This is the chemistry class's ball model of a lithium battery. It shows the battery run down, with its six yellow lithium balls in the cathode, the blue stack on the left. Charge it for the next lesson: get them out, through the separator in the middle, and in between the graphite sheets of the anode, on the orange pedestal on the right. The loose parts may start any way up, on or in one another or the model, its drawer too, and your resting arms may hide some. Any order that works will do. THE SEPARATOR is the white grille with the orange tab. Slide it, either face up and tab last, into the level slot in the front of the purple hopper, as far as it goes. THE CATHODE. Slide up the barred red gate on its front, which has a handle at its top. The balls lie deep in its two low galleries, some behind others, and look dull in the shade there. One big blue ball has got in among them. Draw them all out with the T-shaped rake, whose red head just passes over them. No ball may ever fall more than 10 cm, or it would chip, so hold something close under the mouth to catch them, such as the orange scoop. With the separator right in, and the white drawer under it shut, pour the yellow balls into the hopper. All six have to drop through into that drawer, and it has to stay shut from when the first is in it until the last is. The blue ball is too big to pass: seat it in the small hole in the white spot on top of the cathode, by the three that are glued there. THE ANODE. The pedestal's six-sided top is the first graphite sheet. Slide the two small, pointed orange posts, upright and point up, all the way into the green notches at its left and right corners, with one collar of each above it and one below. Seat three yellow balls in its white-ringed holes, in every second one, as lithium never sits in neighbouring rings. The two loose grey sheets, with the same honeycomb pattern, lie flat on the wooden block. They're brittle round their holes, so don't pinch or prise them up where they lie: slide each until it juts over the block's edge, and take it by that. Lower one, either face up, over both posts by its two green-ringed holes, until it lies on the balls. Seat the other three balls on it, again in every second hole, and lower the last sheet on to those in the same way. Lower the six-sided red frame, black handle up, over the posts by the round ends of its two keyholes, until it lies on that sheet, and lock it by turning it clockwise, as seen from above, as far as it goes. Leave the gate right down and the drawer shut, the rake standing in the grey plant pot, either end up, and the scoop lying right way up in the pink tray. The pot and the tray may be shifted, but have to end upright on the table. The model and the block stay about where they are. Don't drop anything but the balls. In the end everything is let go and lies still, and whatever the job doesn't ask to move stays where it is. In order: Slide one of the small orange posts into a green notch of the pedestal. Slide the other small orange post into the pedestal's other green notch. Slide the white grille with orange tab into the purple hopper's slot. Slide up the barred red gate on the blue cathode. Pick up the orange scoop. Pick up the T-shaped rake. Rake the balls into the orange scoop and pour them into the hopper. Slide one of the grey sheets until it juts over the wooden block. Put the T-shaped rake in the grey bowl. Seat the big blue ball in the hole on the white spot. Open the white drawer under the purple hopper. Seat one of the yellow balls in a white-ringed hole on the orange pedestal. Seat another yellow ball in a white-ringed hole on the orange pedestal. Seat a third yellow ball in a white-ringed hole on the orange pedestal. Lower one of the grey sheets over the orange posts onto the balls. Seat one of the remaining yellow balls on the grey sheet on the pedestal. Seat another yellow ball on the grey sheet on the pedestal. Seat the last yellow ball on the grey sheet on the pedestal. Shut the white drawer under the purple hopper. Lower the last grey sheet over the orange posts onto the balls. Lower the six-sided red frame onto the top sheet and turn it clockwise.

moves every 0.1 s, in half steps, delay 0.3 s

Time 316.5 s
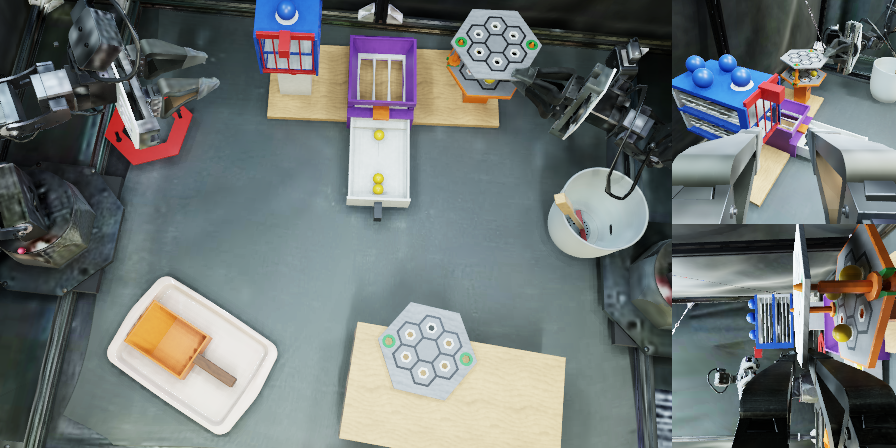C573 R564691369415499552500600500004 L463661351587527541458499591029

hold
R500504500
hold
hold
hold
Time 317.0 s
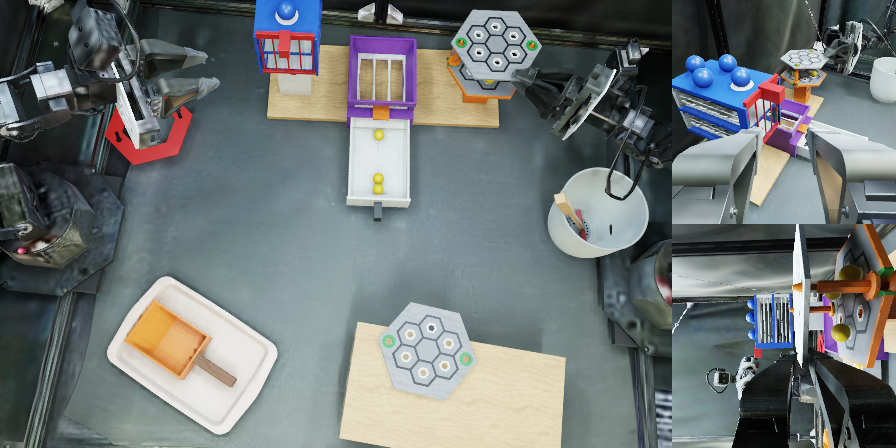C573 R565691369415500553500600500004 L463661351587527541458499591029

hold
R498502498
R498502500
hold
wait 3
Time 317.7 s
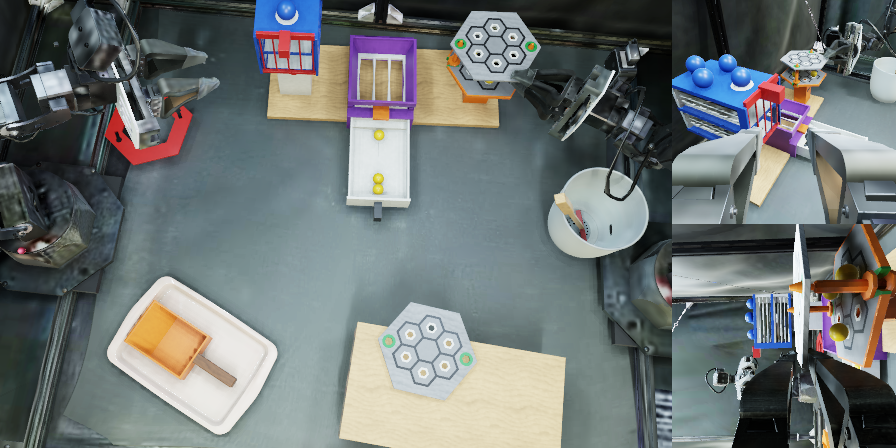C573 R564691369415500552500600500004 L463661351587527541458499591029

R500506500
R500512500
R500510500500500498497
R500506500
hold
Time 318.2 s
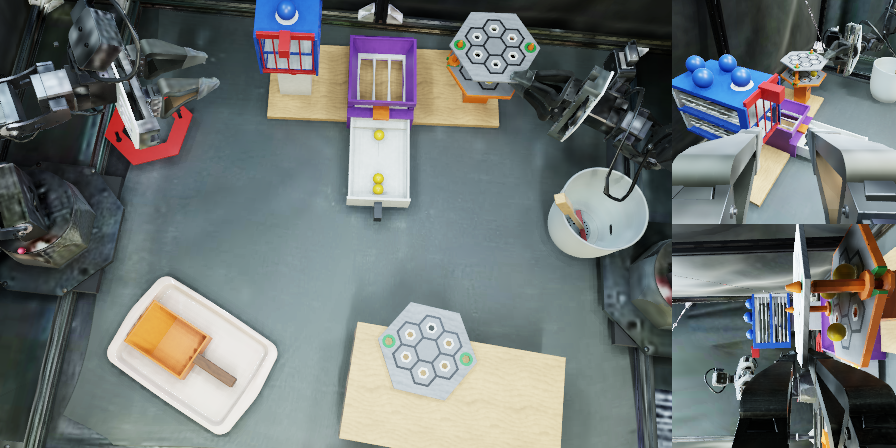C573 R564692369415500552500600500004 L463661351587527541458499591029

hold
hold
R500508500
R500514498
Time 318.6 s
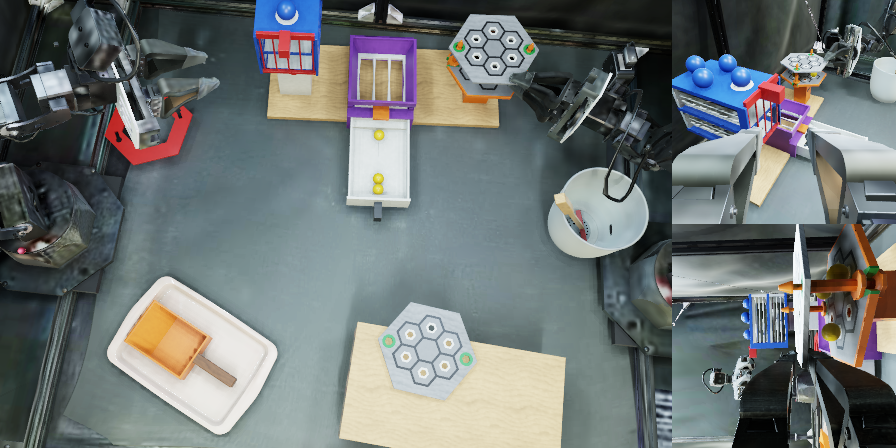C573 R564693369415500552501600500004 L463661351587527541458499591029

R500514500
R500512502
R500512500
R500510502
R500510502
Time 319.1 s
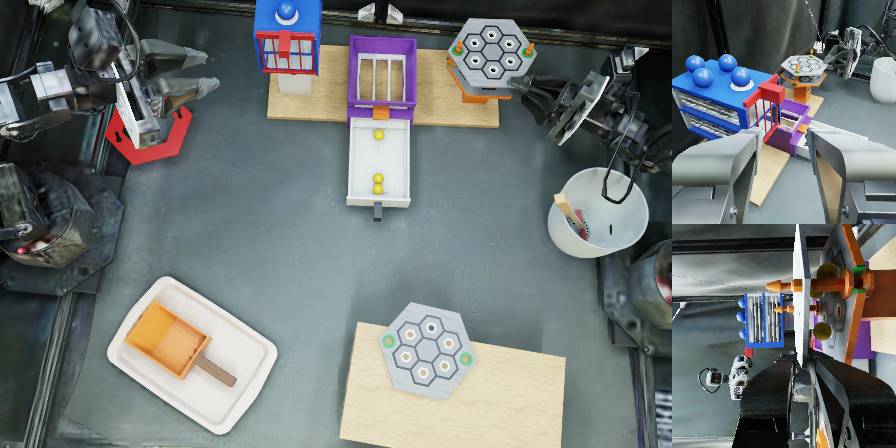C573 R564696369415501552501600500004 L463661351587527541458499591029

R498510502
R500504504
hold
hold
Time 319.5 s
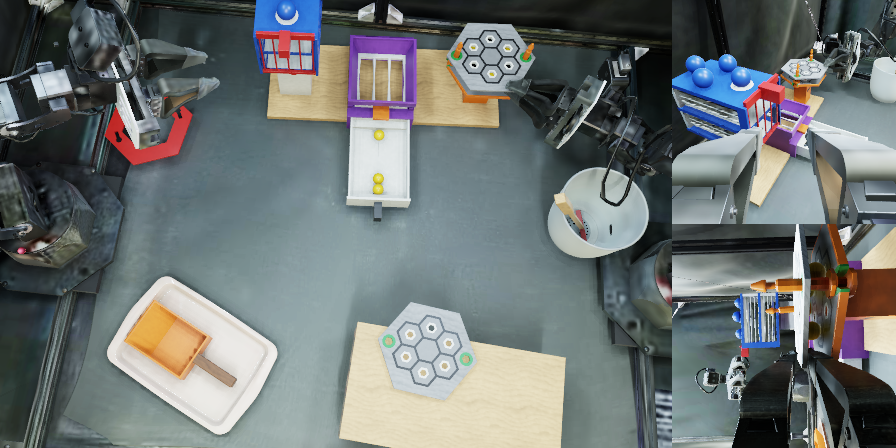C573 R564698369415501552501600500004 L463661351587527541458499591029

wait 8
R500500500500500500514
R500500500500500500506
hold
hold
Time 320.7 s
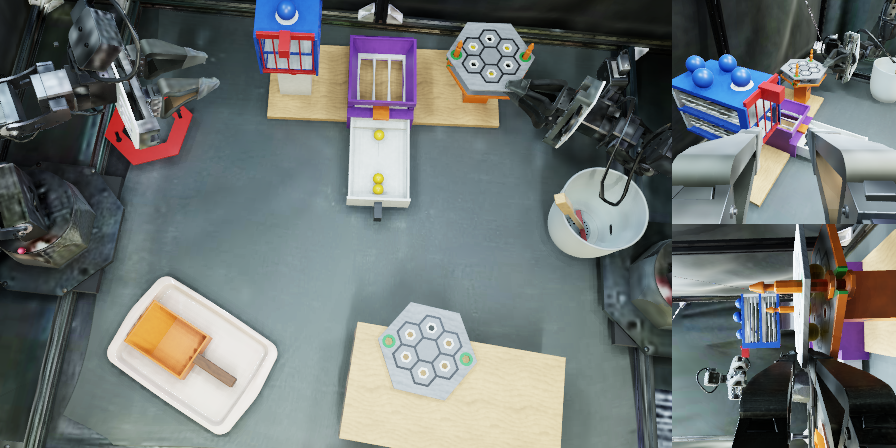C573 R564698369415501552501600500006 L463661351587527541458499591029

hold
hold
hold
hold
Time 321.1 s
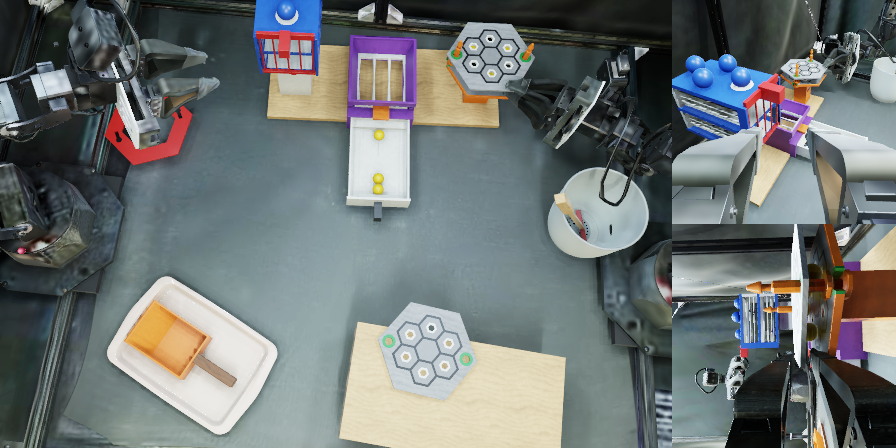C573 R564698369415501552501600500009 L463661351587527541458499591029

hold
R510498495
R517496489
R527498484
R528498480
R528498480
R526498478
R521498484
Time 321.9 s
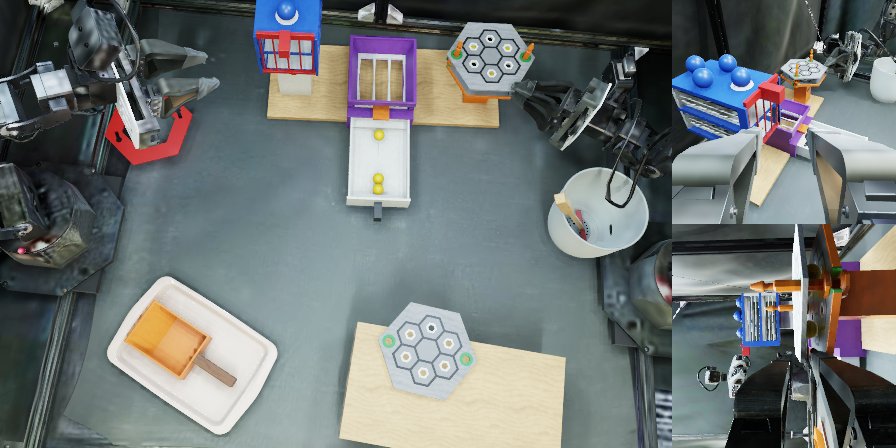C573 R567698368415500552501600500009 L463661351587527541458499591029

R517498483
R515496485
R517496485
R515496485
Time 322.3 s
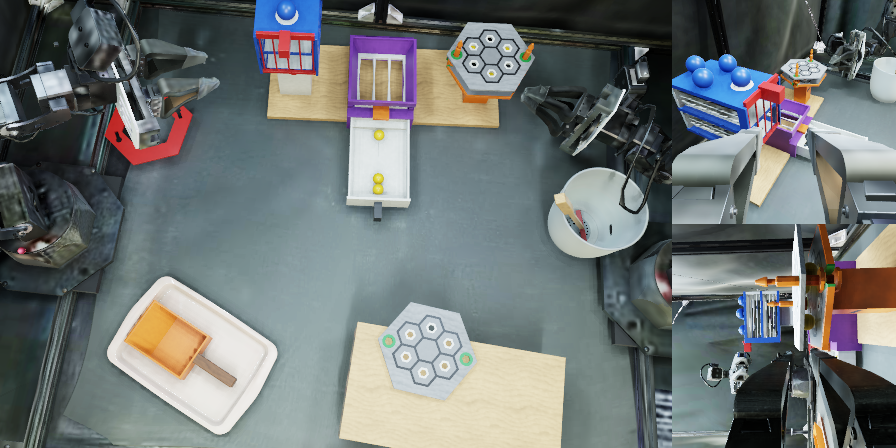C573 R571698366415500552500600501009 L463661351587527541458499591029

R515496485
R513496487
R509498489
R505500492
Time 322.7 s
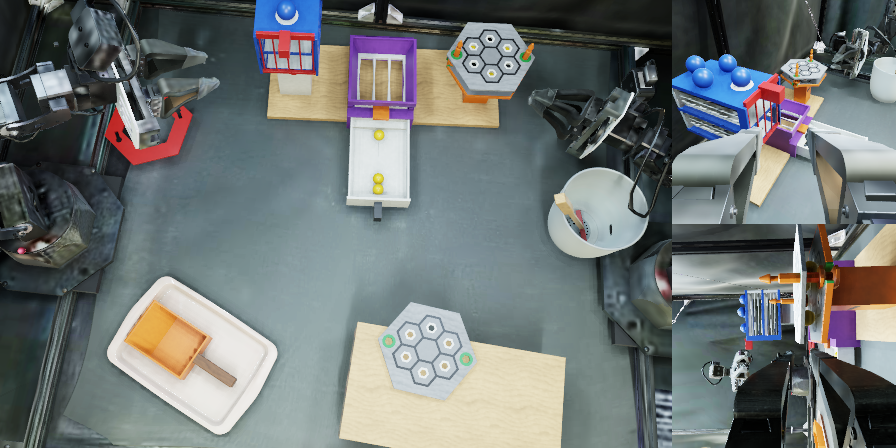C573 R574697364415500552500600501009 L463661351587527541458499591029

R501500492
R501500492
R501500494
R501500494
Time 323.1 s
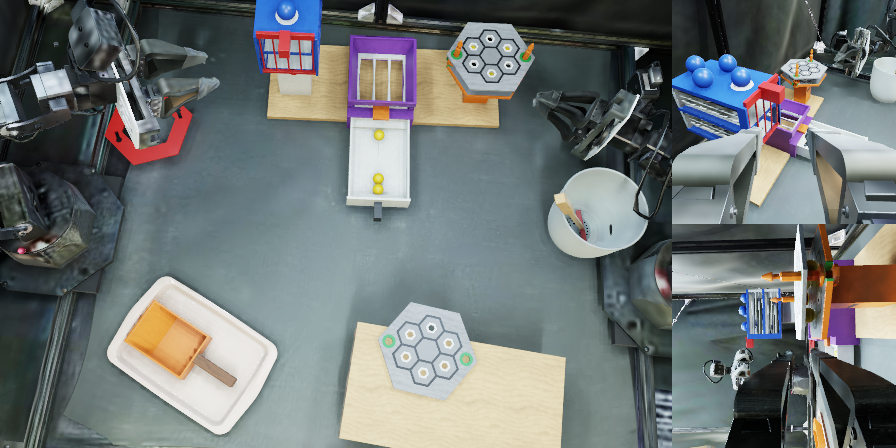C573 R575697363415500552500600501009 L463661351587527541458499591029

hold
hold
hold
hold
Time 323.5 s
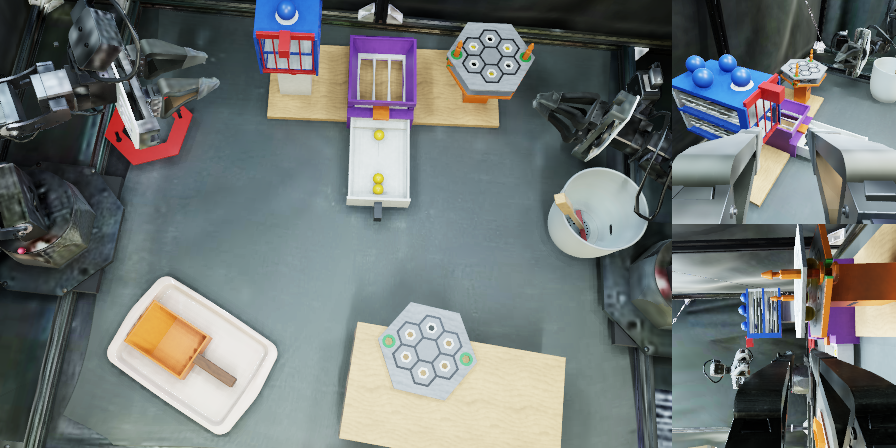C573 R575697363415500552501600501009 L463661351587527541458499591029

hold
R496476502
R495454506
R491428513
R487414515
R473434508505498486500
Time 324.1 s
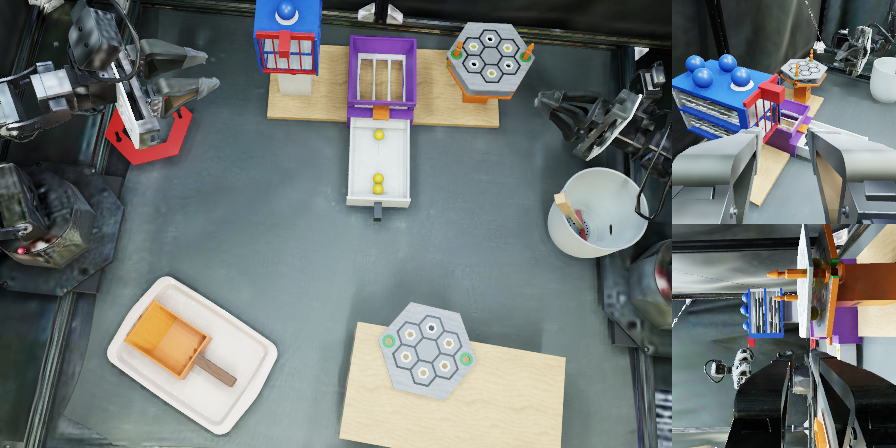C573 R575695363415500552500600501009 L463661351587527541458499591029

R462460501512498473500
R451490494513496463500
R445504491513496461500
R443514489513496459507
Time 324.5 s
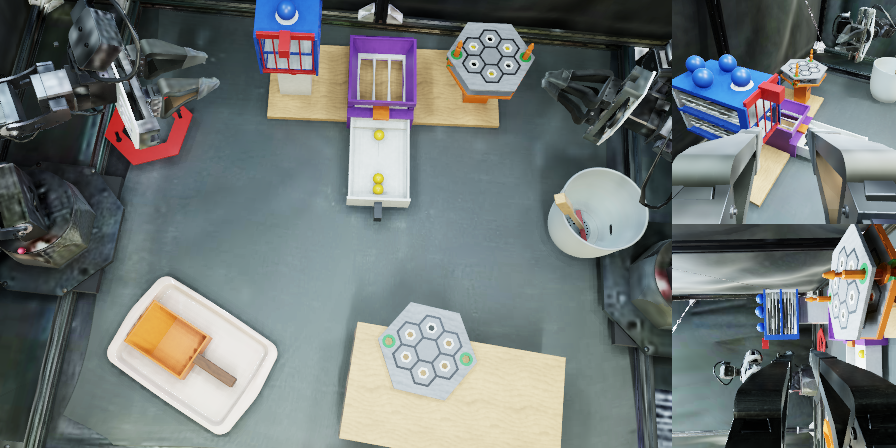C573 R571683363415506552508600503009 L463661351587527541458499591029

R439516487511494459507
R439514487511492459507
R437512487509492459500
R435512487506492457505
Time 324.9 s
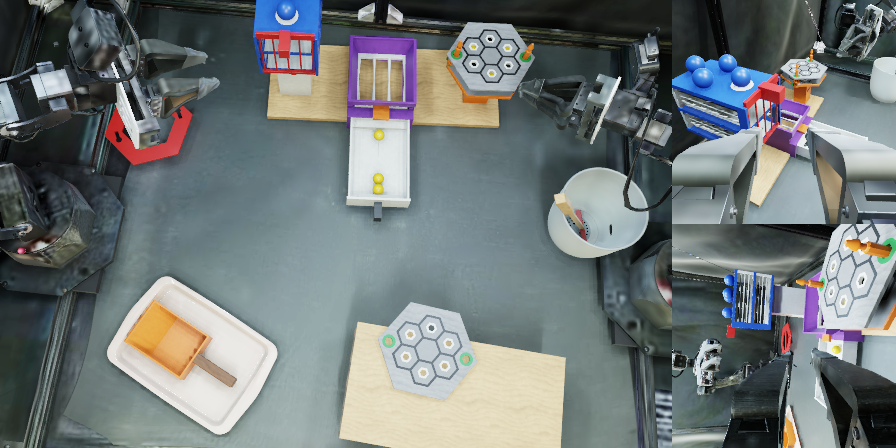C573 R564686360417521551530595510012 L463661351587527541458499591029

R433512486505492457500
R434512483505494457506
R434514483503494458500
R434516479499494458505
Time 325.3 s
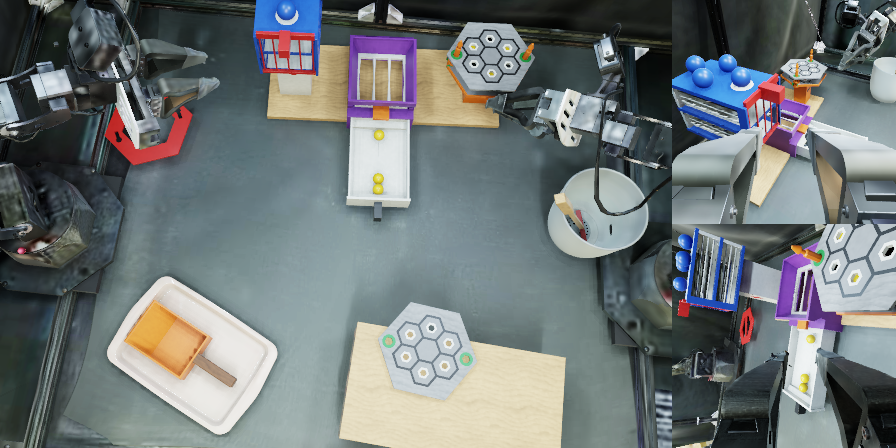C573 R554690356422541548554582517019 L463661351587527541458499591029

R434514483497496458500
R436514481496496456500
R436510481498496456500
R436510479496498456500
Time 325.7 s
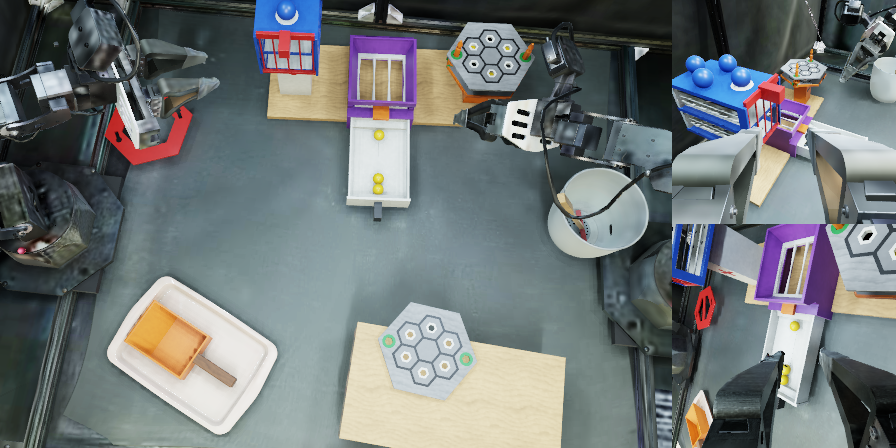C573 R544695352436563545576562521026 L463661351587527541458499591029

R436510479494500456500
R436508477493500458500
R436508477493500458500
R436508477491502459500
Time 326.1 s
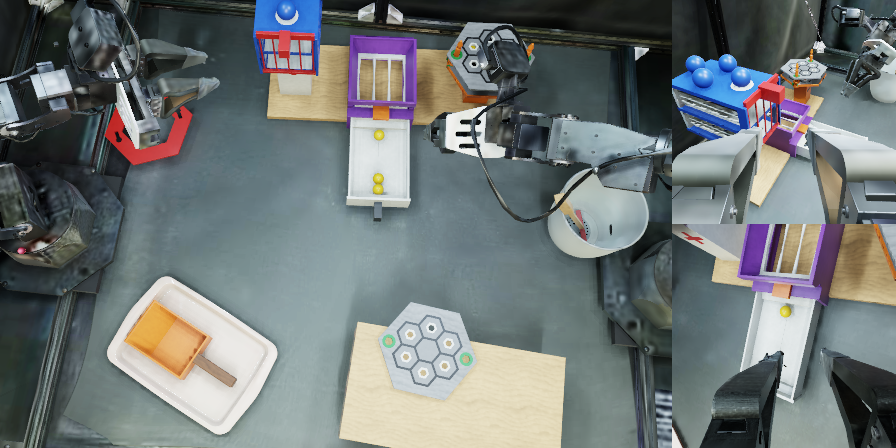C573 R535699348456579542590538521026 L463661351587527541458499591029

R436508477489504459500
R453500484492502477500
R460502483493502483500
R461506487495502484500
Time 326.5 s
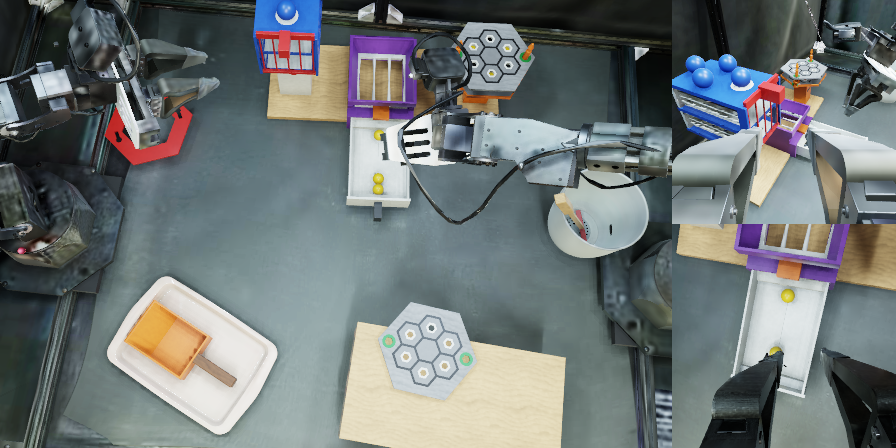C573 R526703345481591538597513520026 L463661351587527541458499591029

R463508487495502482500
R471508488497502490500
R479506494
R484504497
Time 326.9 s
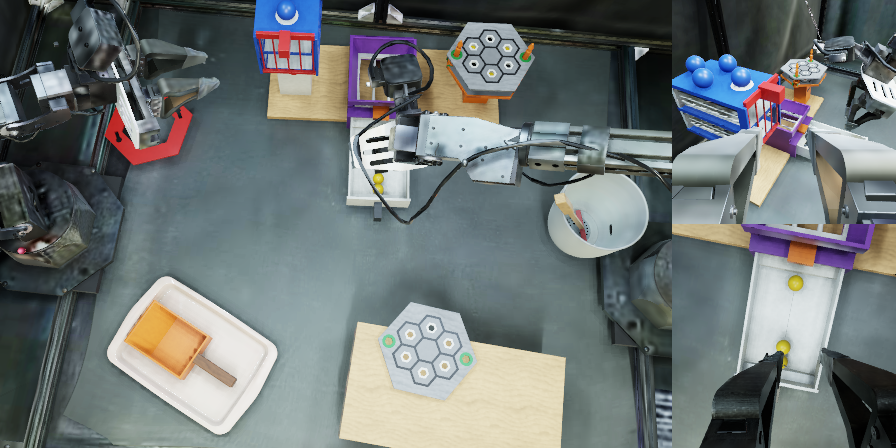C573 R522706342493594533598500519026 L463661351587527541458499591029

R482500499
R484502499500502506500
R486504497
R490506497
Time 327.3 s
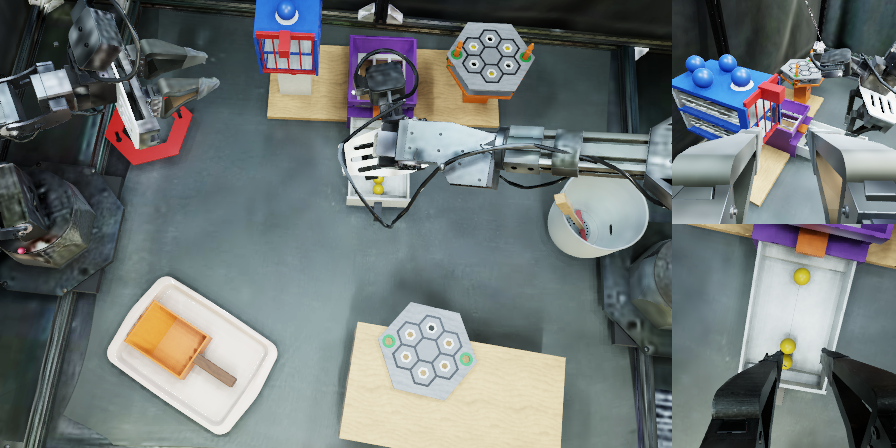C573 R521709342496595532598498519026 L463661351587527541458499591029

R492502499
R492498499
R492494499
R492492499
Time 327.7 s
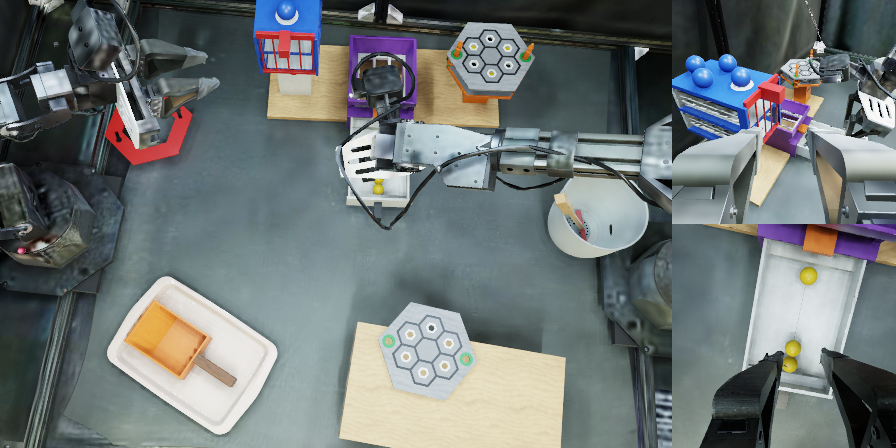C573 R520711342495595532598499520026 L463661351587527541458499591029

R494492499
R494490499
R494492499
R494494499
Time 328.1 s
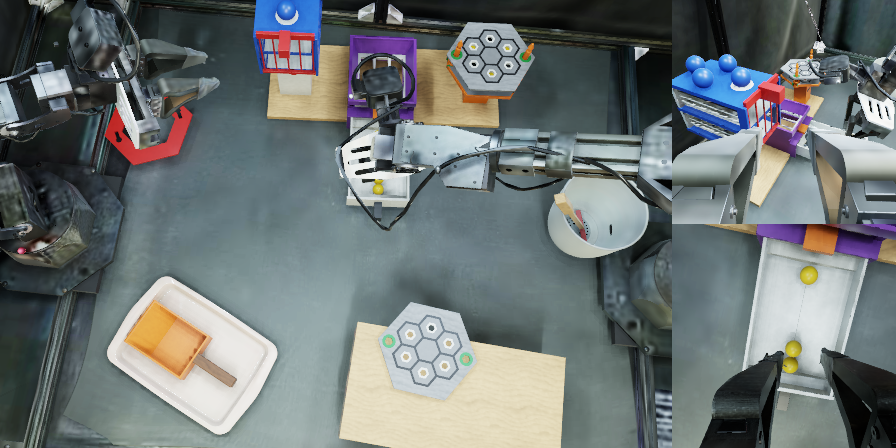C573 R519711342495595532598499518026 L463661351587527541458499591029

R494492499
R496494500
R498496502
hold
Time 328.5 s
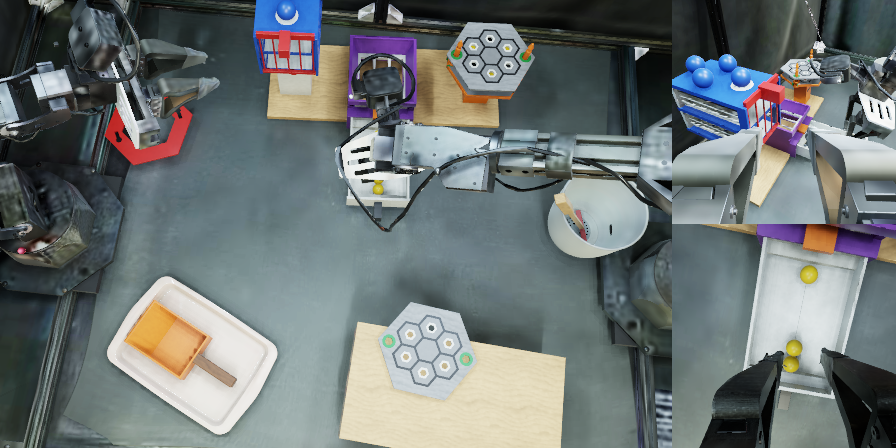C573 R519711342495594533598499518026 L463661351587527541458499591029

R498496502
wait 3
R500506500502486500505
R498514498502474500505
R498520496500462500506
R501520494500460500500
R504524498500472502500
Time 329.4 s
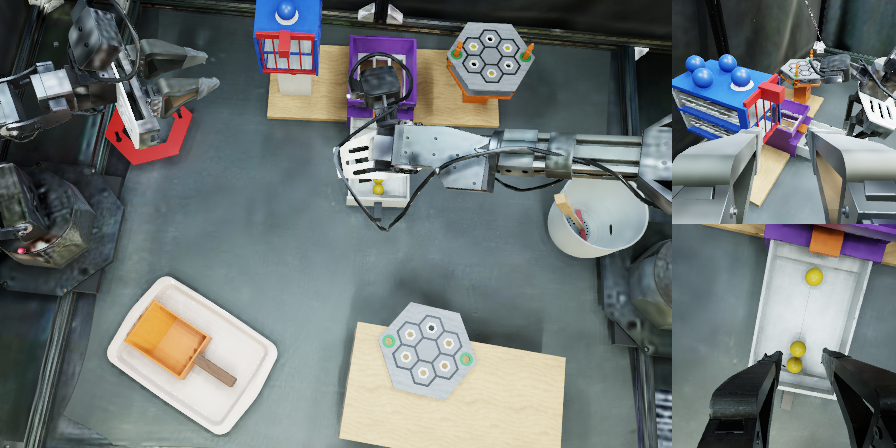C573 R518711342492594533597500522029 L463661351587527541458499591029

R506526501500488502500
R506528503
R508522503
R510520503
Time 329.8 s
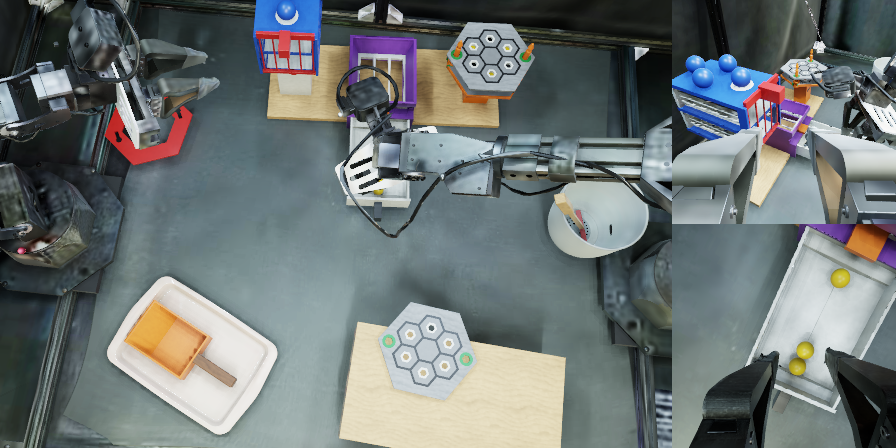C573 R516715341485594531591501542033 L463661351587527541458499591029

R512518501
R512516503
R510514503
R510512501
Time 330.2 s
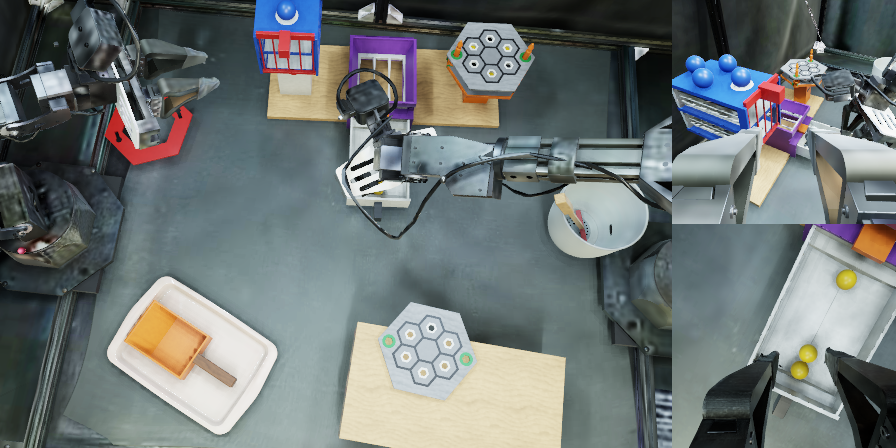C573 R516716341483593531590502543033 L463661351587527541458499591029

R506508501
R502508502
R500512500
R500514500
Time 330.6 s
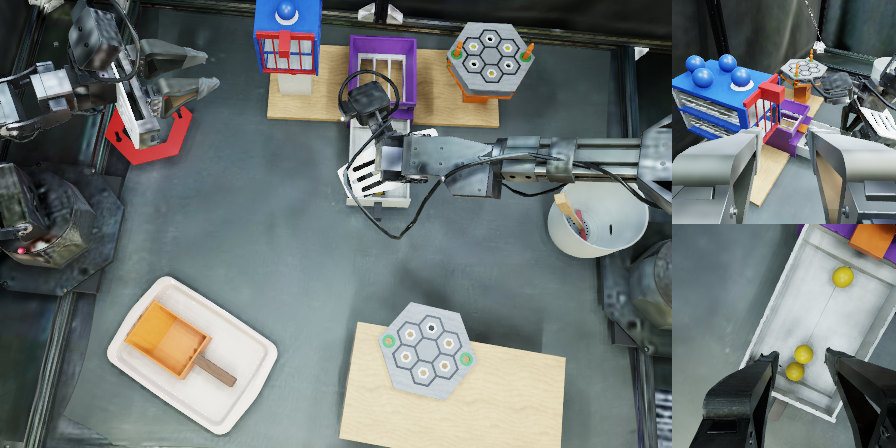C573 R518718341485594531590500543033 L463661351587527541458499591029

R500514500
R500514500
R502514500
R500506502
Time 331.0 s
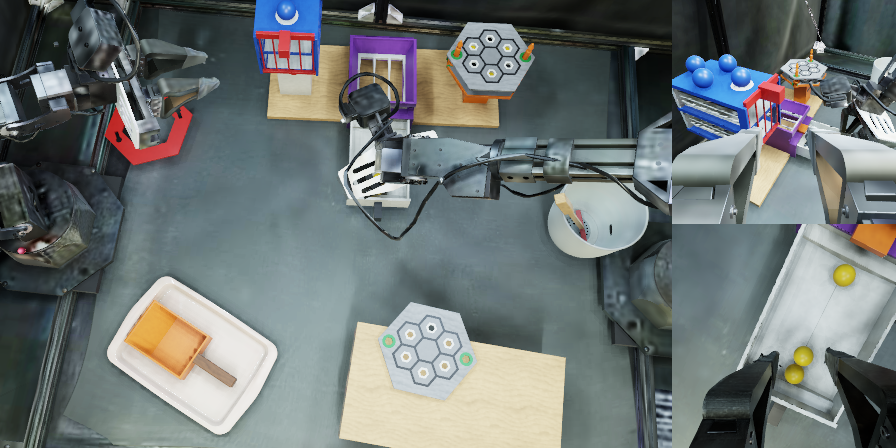C573 R518720341485594531590501543033 L463661351587527541458499591029

hold
R500502500500498500478
R500500500500498500478
R500502498500498500487
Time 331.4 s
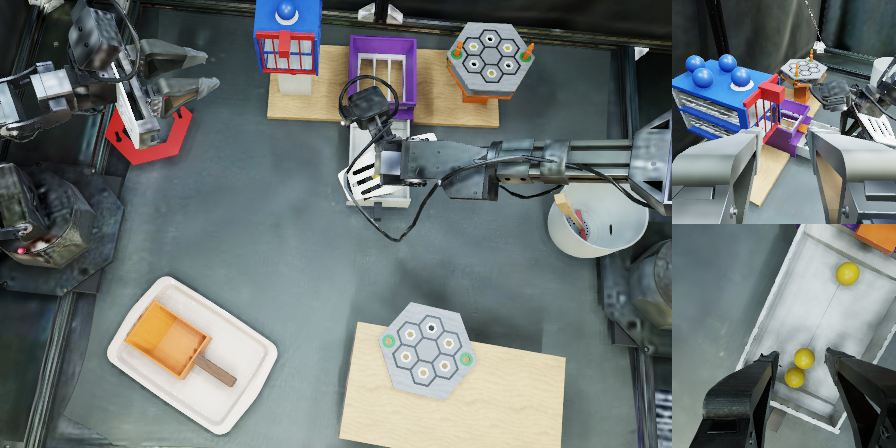C573 R518721341485594531590500543033 L463661351587527541458499591029

R500500500500498500495
R500500500500500500495
R500500500500500498495
R500500500500500500505
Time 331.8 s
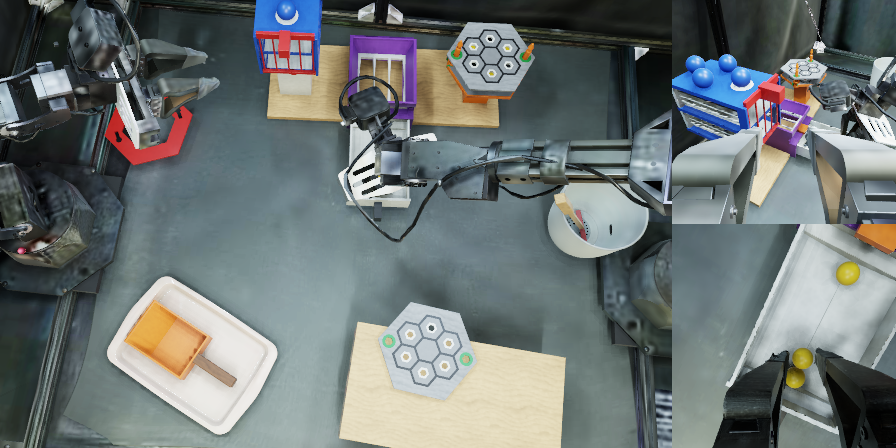C573 R518721341485594531590501543017 L463661351587527541458499591029

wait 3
R500478500
R500458500
R507432507500500500500
R505410512
R522416528500498504500
R538430541498498504500
R552442552498500502500
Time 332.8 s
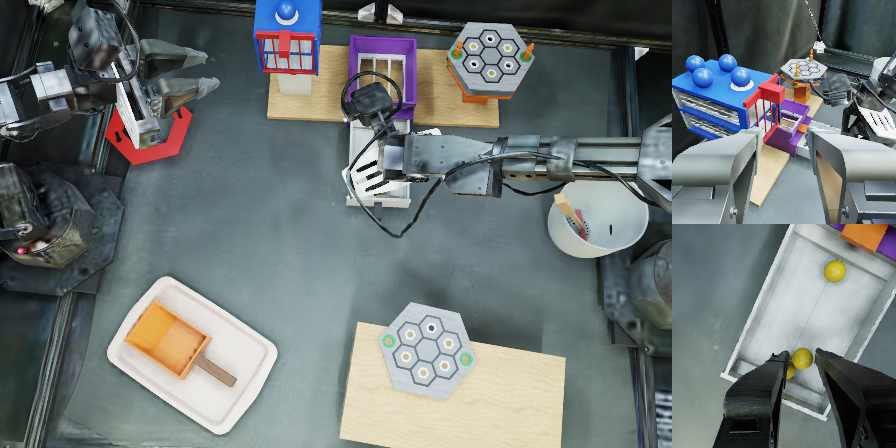C573 R520717341488595530590498543017 L463661351587527541458499591029

R560452549
R560454547
R558454547
R539466531
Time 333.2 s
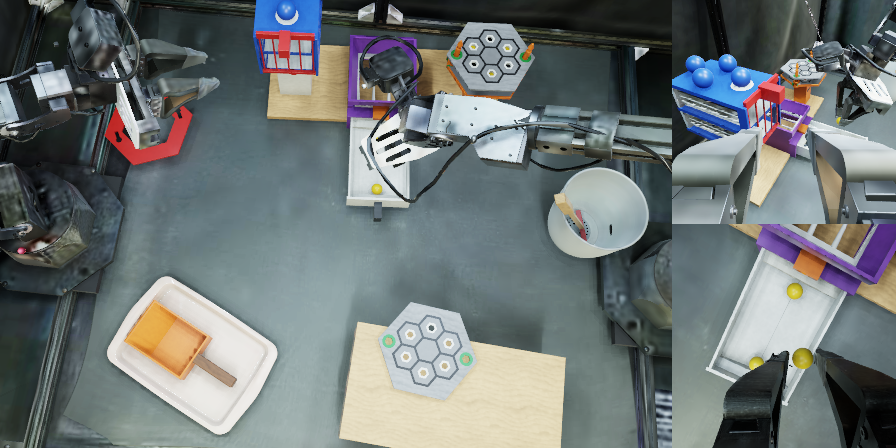C573 R528706350487595529590498545017 L463661351587527541458499591029

R541468531
R547464534
R556458544
R543468535
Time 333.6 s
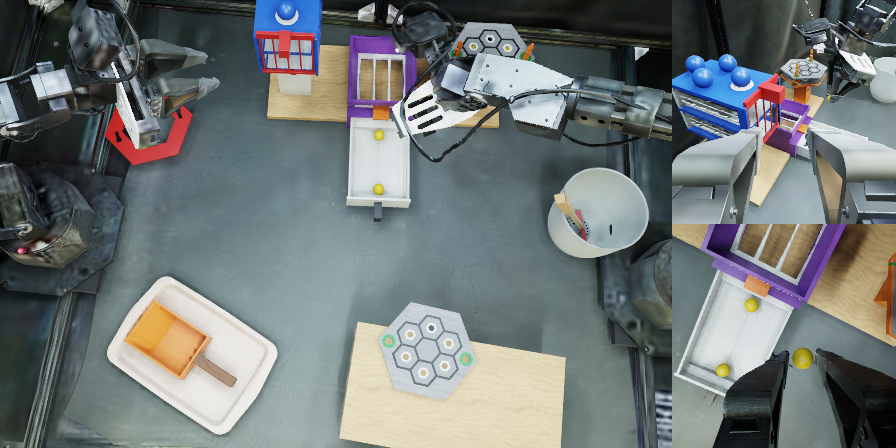C573 R536701356487595529590499544017 L463661351587527541458499591029

R541468533
R543466535
R554460542
R541470533
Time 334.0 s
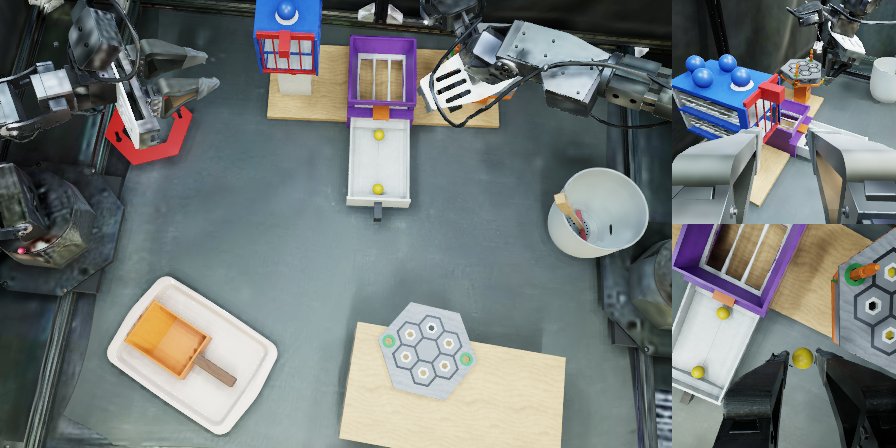C573 R544696363487595529590498544017 L463661351587527541458499591029

R537474529502504504500
R532476525
R532476527502502506500
R530478526
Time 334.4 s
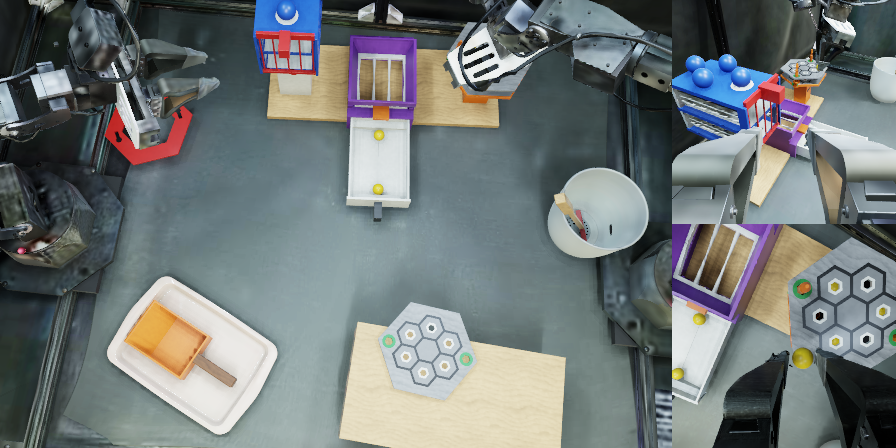C573 R552691369488595529590498544017 L463661351587527541458499591029

R521484516
R509498507
R502506502
R498512500
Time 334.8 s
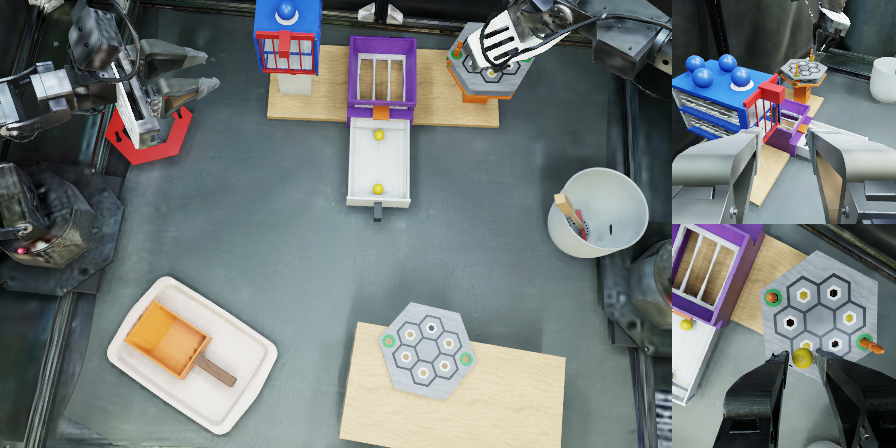C573 R558688374486594530590499543017 L463661351587527541458499591029

R498514500
R498514500
R498518502
R498516500
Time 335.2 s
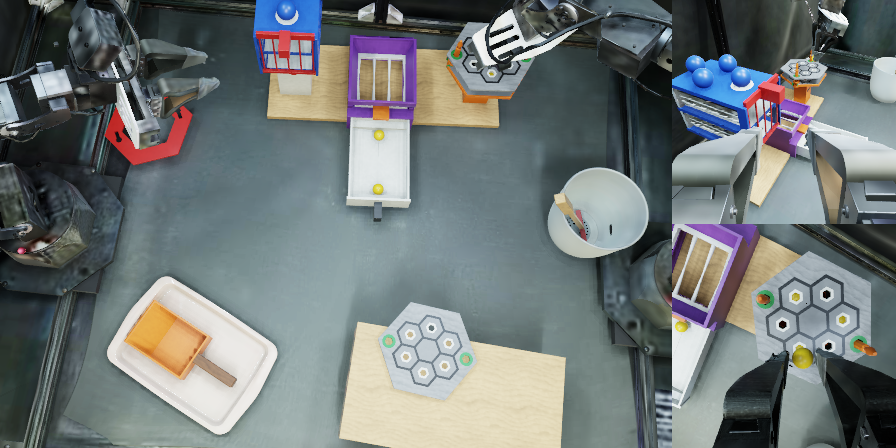C573 R559690374486594530590500543017 L463661351587527541458499591029

R500510502
R498506502
R498504502
R500506500
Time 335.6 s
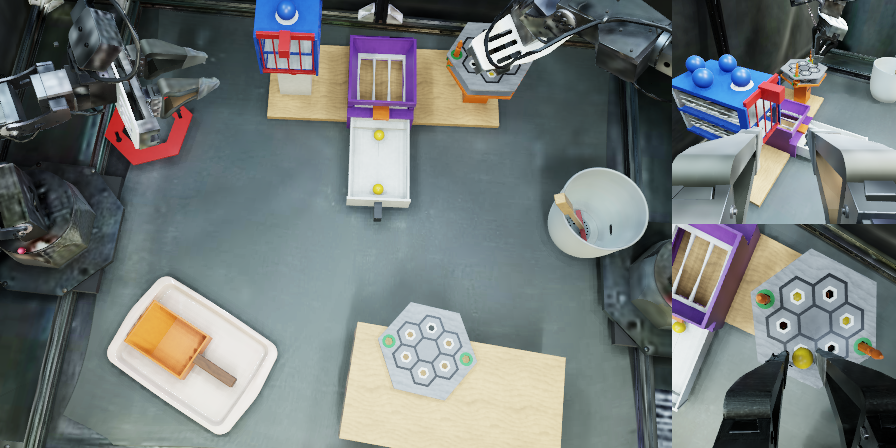C573 R559692374485594530590500543017 L463661351587527541458499591029

R498502500
R500504500
hold
hold
hold
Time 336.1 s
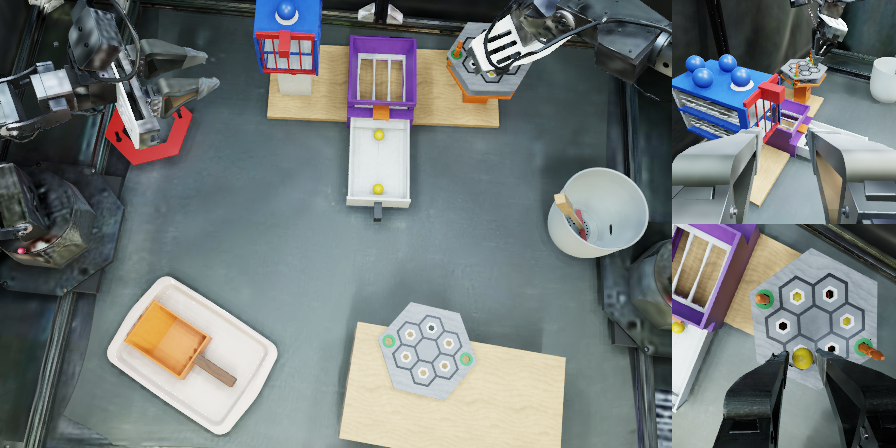C573 R559692374485594530590500543017 L463661351587527541458499591029

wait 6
R500506500
R500512498
R502512500
R502514498
R504514500
R502514500
R502512500
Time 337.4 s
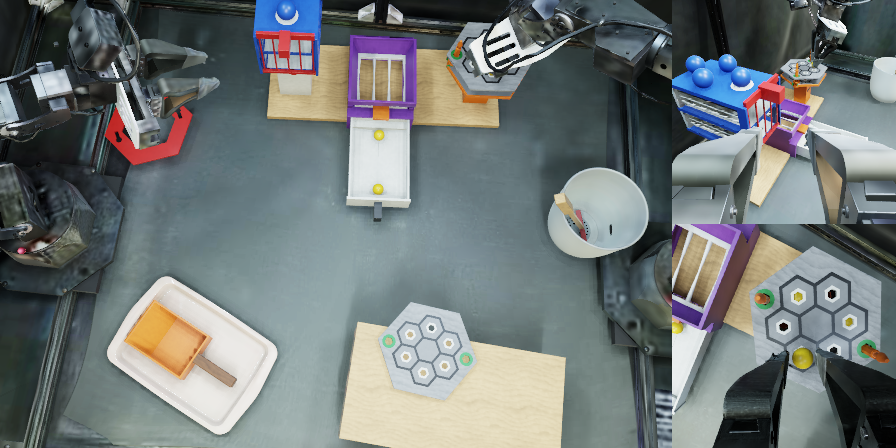C573 R559694374485594530590500543017 L463661351587527541458499591029

R502510500
R502504500
R502504500
hold
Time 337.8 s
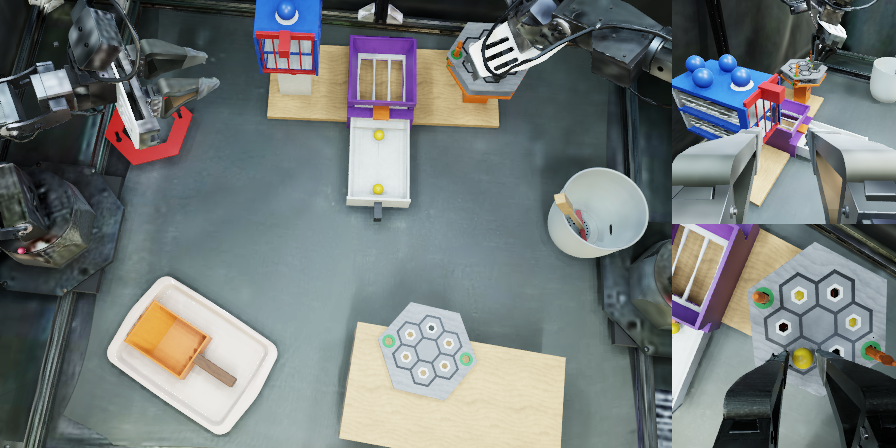C573 R559696374485594530590500544017 L463661351587527541458499591029

hold
R502504498
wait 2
R502504500500500498514
R502502500500500500511
R500502500500500500506
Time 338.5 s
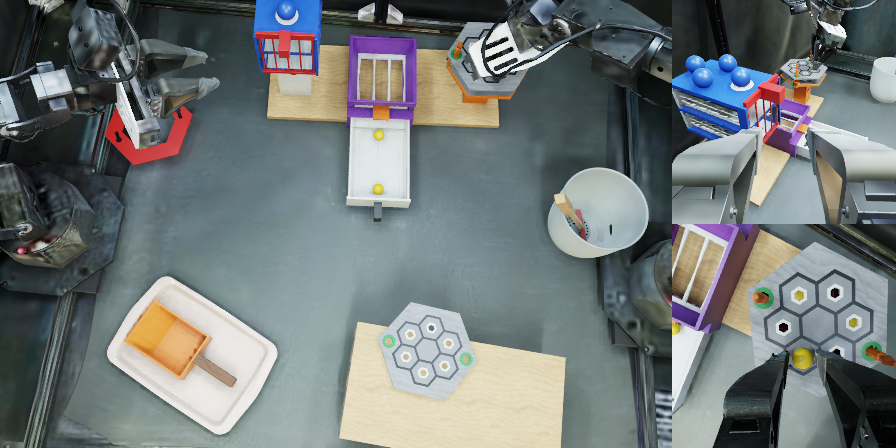C573 R559696374485594530590501543017 L463661351587527541458499591029

hold
hold
hold
hold
